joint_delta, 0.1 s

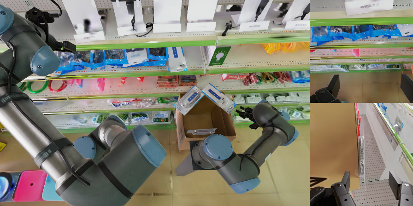R joints -146 -194 -28 -152 154 79, 399 -711 -260, 51 85 11, -1 -12 99, 59. L joints -45 -53 -110 -84 70 41, 375 362 444, 51 2 -86, 0 -100 -2, 88. Camera -154 -33 953, 46 1 -89, -2 -100 -2

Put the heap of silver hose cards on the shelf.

R510505477515510494501
